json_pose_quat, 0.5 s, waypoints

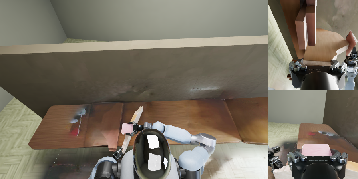R 363 145 210, 17 92 -36, 99 -16 6, 91. L 240 171 43, 69 -72 2, 1 4 100, 87. Camera -85 52 1346, 62 0 -79, -3 -100 -2
{"right": {"position": [0.363, 0.145, 0.210], "rotation": [0.348, -0.616, -0.549, -0.446], "gripper": 0.091}, "left": {"position": [0.240, 0.171, 0.043], "rotation": [0.668, 0.644, 0.274, 0.253], "gripper": 0.087}}

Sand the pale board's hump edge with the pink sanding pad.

{"right": {"position": [0.361, 0.145, 0.202], "rotation": [0.198, -0.558, -0.636, -0.495], "gripper": 0.050}, "left": {"position": [0.241, 0.171, 0.044], "rotation": [0.667, 0.645, 0.275, 0.252], "gripper": 0.046}}
